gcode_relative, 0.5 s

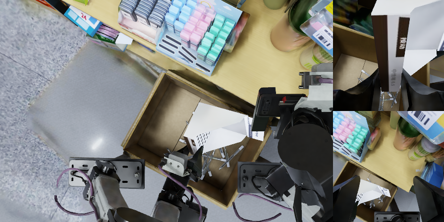R 194 -172 314, 84 0 -54, 1 -100 2, 87. L 72 -11 -38, 90 -35 -27, -27 -91 31, 29. Camera 144 -12 872, 3 9 -100, 2 -100 -9

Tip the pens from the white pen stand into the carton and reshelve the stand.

T2 G91 G1 X6.0 Y-13.2 Z55.2 A-18.7 B8.0 C0.0 S22.7
